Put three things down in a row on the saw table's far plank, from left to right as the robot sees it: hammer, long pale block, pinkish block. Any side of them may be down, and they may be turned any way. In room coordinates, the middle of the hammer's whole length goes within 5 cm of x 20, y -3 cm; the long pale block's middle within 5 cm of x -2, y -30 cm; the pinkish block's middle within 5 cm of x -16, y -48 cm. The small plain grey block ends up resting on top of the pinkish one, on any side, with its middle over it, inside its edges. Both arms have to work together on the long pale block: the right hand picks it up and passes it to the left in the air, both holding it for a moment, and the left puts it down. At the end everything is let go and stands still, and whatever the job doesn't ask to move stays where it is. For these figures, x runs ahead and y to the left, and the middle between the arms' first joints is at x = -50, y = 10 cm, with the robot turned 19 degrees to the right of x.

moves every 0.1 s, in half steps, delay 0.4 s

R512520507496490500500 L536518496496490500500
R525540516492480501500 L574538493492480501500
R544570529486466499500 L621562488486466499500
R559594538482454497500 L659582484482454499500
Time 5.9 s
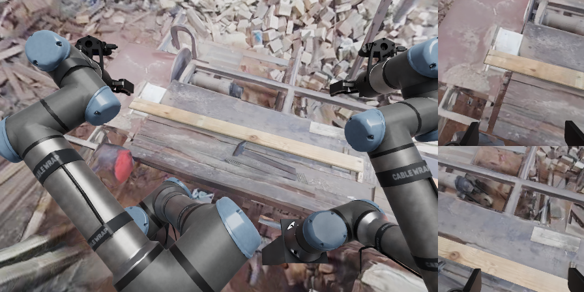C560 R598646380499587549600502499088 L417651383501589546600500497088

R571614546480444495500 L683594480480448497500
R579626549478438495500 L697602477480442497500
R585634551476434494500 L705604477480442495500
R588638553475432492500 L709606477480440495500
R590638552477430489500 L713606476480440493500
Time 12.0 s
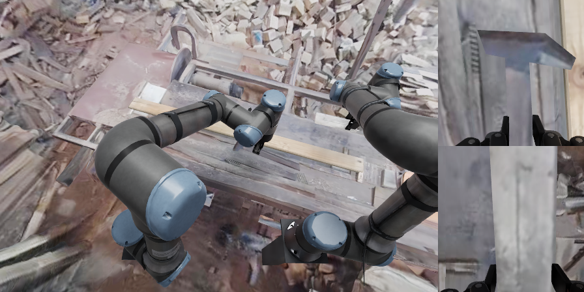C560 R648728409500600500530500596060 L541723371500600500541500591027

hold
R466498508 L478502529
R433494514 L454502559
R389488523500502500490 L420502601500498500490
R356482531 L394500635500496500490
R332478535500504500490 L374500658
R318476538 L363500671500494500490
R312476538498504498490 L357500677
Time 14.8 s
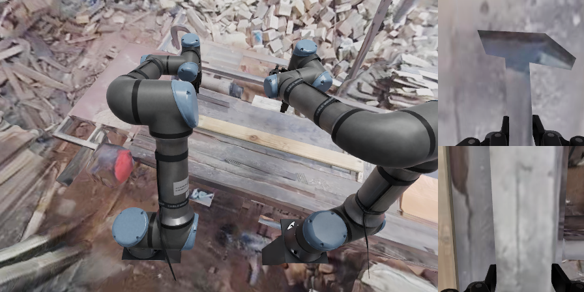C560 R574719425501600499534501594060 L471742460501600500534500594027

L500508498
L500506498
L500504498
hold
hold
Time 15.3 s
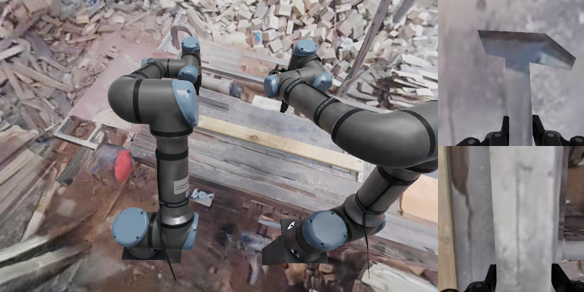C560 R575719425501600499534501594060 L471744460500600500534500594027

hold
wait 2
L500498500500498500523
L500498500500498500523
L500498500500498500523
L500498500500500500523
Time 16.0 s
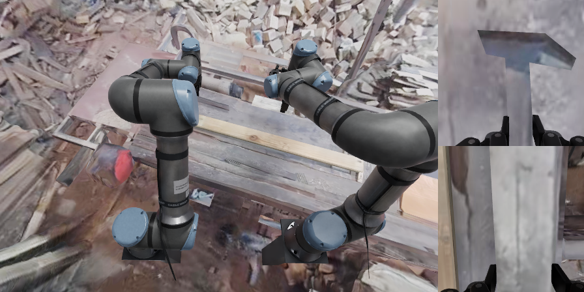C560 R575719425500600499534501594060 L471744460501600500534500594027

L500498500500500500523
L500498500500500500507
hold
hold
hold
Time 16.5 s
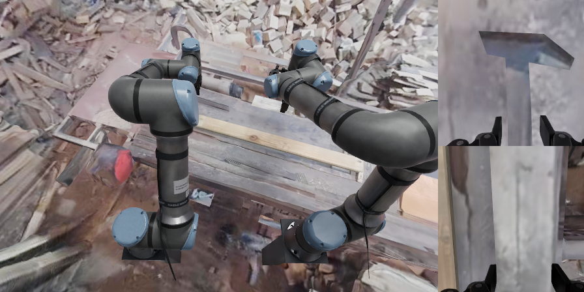C560 R575719425501600499534501594060 L471744460501600500534500594050

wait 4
L500470500500500500537
L500438500500500500538
L506384498500500500538
L514340495500500500538
L553324483500500496529
L592320470497500492515
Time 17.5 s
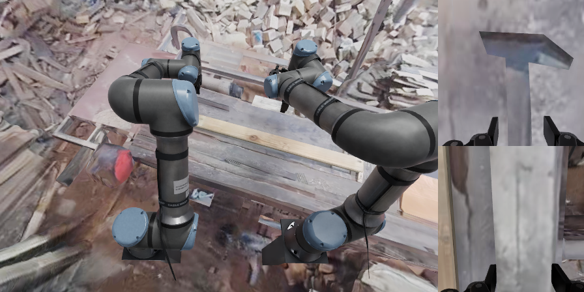C560 R575719425501600499534501594060 L471742460501600500534500594050

L639352453495500486500
L677386441495500484500
L702416431493500480500
L718436426493500480500
L725448421493500478500
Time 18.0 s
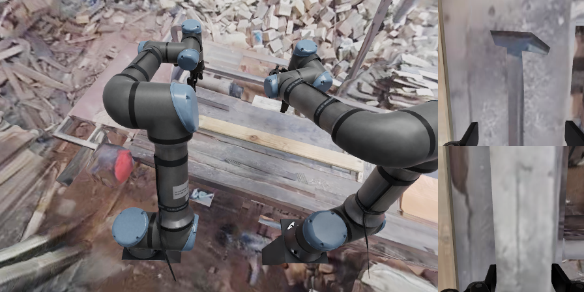C560 R575719425501600499534501594060 L478719458503600499534500594088

L727454421493500478500
L729456421491502479500
L727458421491502479500
L706466429491502481500
L682472436493500482500
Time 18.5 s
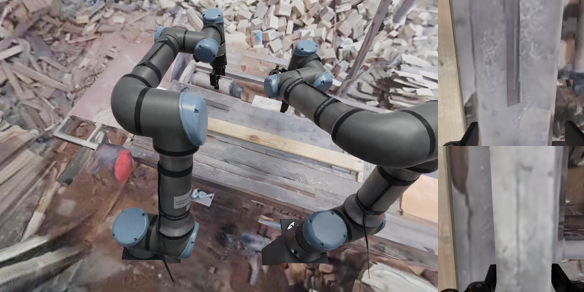C560 R575719425501600499534501594060 L509707448513599496533500594088

L631482454495500488500
L584490469495500492500
L547498481
L523502490
L512504495
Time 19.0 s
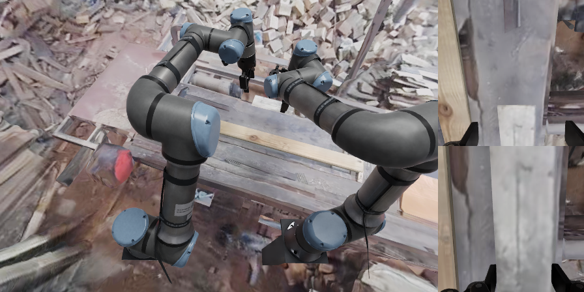C560 R575719425501600499534501594060 L541701437523597492534499594088

L508504495
L504504498
L502504498
hold
hold
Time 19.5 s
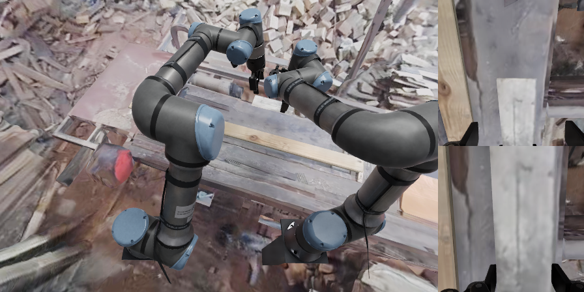C560 R575719425501600499534501594060 L545700435525596491534500594088

hold
hold
L506532498500498500489
L512564495500498500489
L520596493500496500489
L525618490
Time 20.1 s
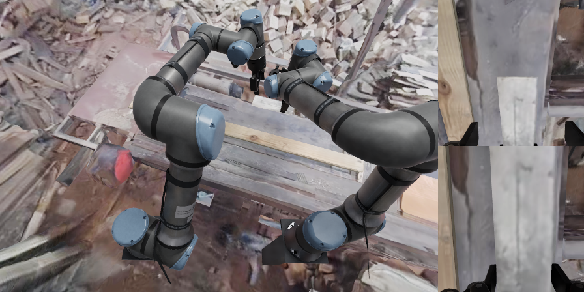C560 R575719425501600499534501594060 L546701435525596491534500594088

L521604491500498500495
L518582493
L514560493
L510544495
L508528497
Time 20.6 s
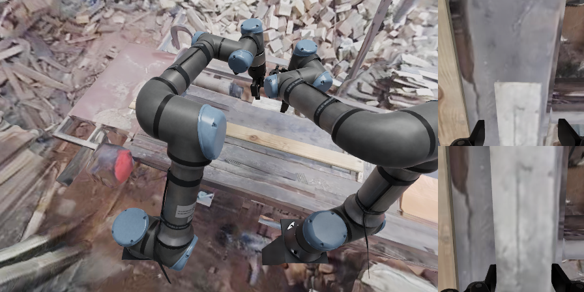C560 R575719425501600499534501594060 L548714434525596491533500595077

L504518498
L502510500502500500460
L502506500502500500460
L500502500500500500460
hold
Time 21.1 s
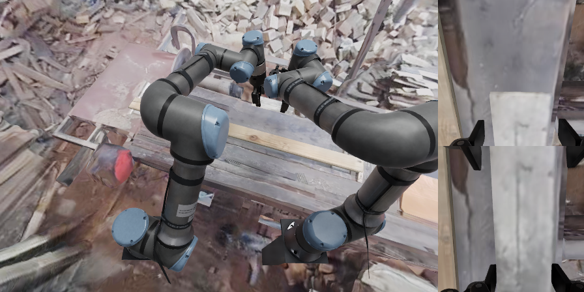C560 R575719425501600499534501594060 L550720434525596491533500595077

L500500500500500500460
L500500500500500500460
L500500500500500500460
L500500500500500500460
hold
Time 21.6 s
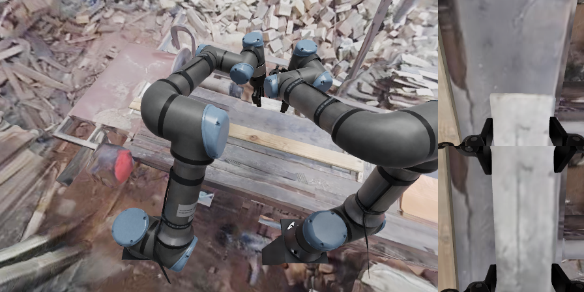C560 R575719425501600499534501594060 L550721433525597491533500595061

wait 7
R500500500500500500528
R500500500500500500528
R500500500500500500528
R500500500500500500528
R502500500500500498523
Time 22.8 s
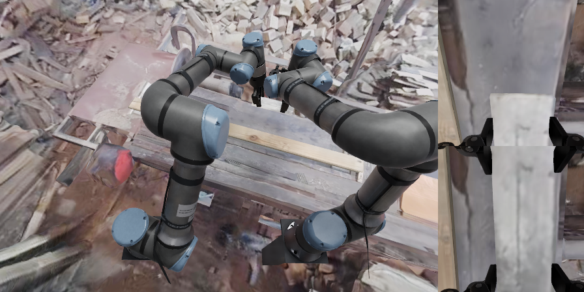C560 R575719425501600499534501594060 L550721433525597491533500595061

R502500500500500498509
hold
hold
hold
hold
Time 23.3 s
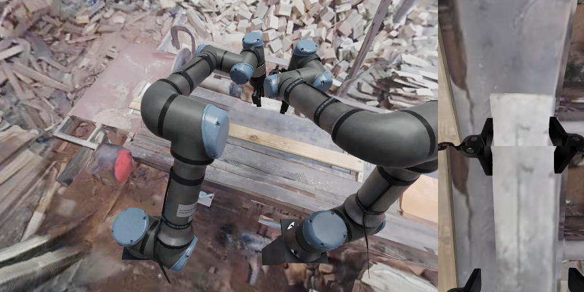C560 R575719425501600499534501594087 L550721433525597491533500595061

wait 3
R520482493502502502500
R541464485
R590460466502510504500 L500506500
R633464449500516502500 L500512500
R668480433500524502500 L500522500
R692492424500532502500 L500530498500500502490
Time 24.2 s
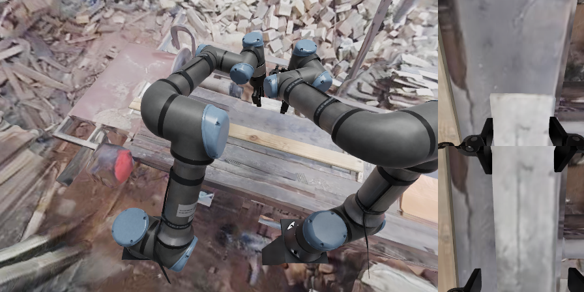C560 R577717425501600500535500594087 L550721434525596491533500595061

R705502417500536500500 L500538498
R711508414500538500500 L500544498
R713512412500538500500 L498548498500500504490
R715514412500538500500 L498550500
R717514412500538500500 L498552500
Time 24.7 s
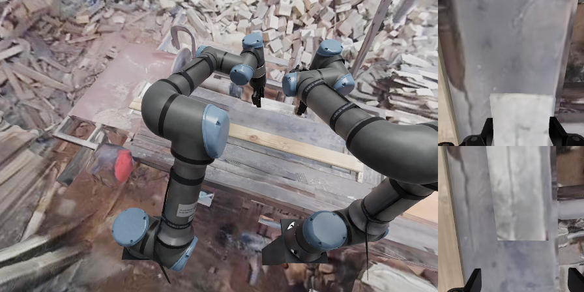C560 R598713417500600500545500589087 L550723434525597492533500595061

R717514412500538500500 L498552500
R717514410500540500500 L500552498500500504490
R717514410500540500500 L500552498
R717516410498540500500 L500552498
R717514414500540500500 L498552498
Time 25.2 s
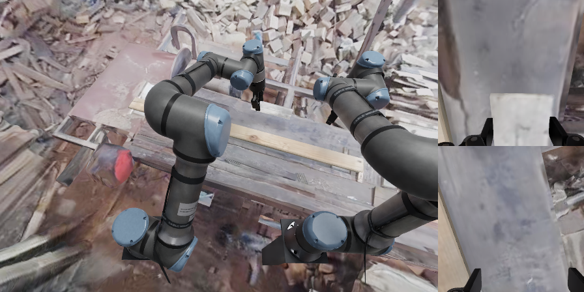C560 R630715404500600500562500579087 L550730434523597492533500595061

R717514414500538500500 L498548498
R717514412500538500500 L498546498502500502490
R717514412500538500500 L498540498
R717514412500540500500 L500534498
R711524414500538500500 L500530498
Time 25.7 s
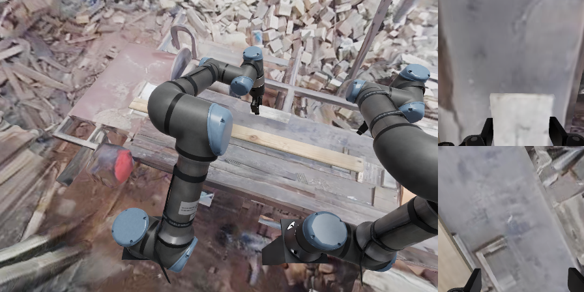C560 R662717392500600500577500564087 L550737434522597492533500595061

R705536417500538500500 L500528498
R656556436500528502500 L500526498
R609574453500520502500 L498524498
R564564472500512500500 L498518500
R533548484 L498514500
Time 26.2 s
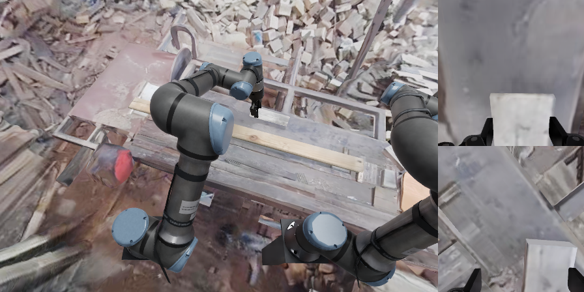C560 R697720378500600500589500546087 L550743434522597493533499595061

R518530493 L498508500
R508518495 L498506498
R504512496 L498504498
R500508496
R500504498
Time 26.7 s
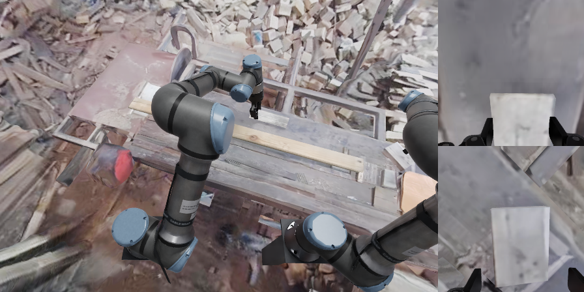C560 R708727374500600501592500540087 L550745434522597493533499595061

hold
hold
hold
hold
hold
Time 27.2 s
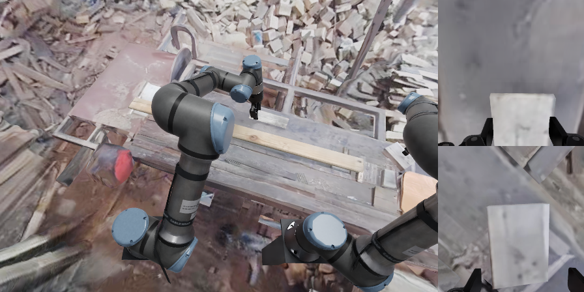C560 R708729373500600500592500539087 L549746433522597493533500595061

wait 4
R496518504 L500500502500500500527
R491542509500498500500 L500500502500500500527
R491562509 L500500502500500500527
R488582505 L500498502500500500527
R492578503 L494468502500500500527
R494570500 L486438505500500500513
R496562498 L466390494500500502500
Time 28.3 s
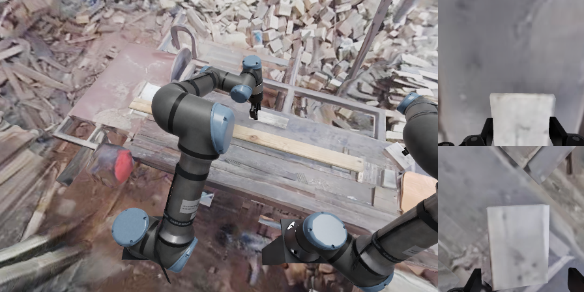C560 R708730374500600500592500540087 L549746433521597493533500595061

R496556498 L447348485
R498552498 L412346447502500506500
R498550498 L386358413503500508500
R498538496 L364388376503500510500
R498528496 L350412351505500512500
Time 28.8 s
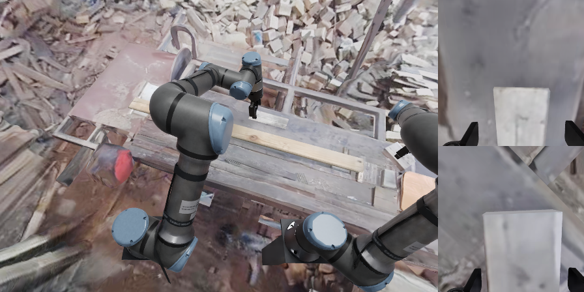C560 R707741375500600500591500540087 L546735433521598493533500595088

R498516496500500502460 L341430338505500512500
R498508496500500502460 L339440330505500512500
R498504496500500502460 L337446328505500512500
R498502496 L337450326505502512500
R498480496498500500460 L337450326505502514500
